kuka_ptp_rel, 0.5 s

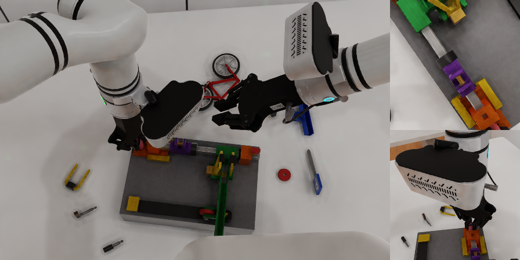R joints 41 85 -121 -68 111 55 294, 389 -38 165, 12 75 -65, 97 -23 -9, 19. L joints -82 -99 -27 -40 -94 69 -85, 396 103 71, 0 0 -100, -69 72 0, 12. Camera 87 33 753, 42 -4 -91, -10 -100 0

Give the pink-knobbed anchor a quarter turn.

R: GRIP(17.8)
L: PTP_REL {A1 0.34, A2 0.90, A3 0.76, A4 -2.41, A5 0.27, A6 -0.67, A7 -21.94}
L: GRIP(0.0)
